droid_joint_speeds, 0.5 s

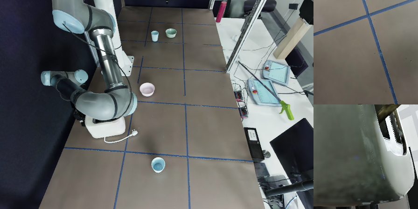R joints -54 -114 129 -128 87 148, -72 -676 106, 35 -77 -53, -9 -59 80, 0. L joints -88 -81 -100 -88 -133 15, 420 835 213, -5 7 -100, -29 -96 -5, 40. Camera 418 -1135 1015, -3 58 -82, 100 6 1

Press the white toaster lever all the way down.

[-0.04, -0.02, 0.05, -0.02, 0.01, 0.03, 1.00, 0.00, 0.00, 0.00, 0.00, 0.00, 0.00, 0.55]
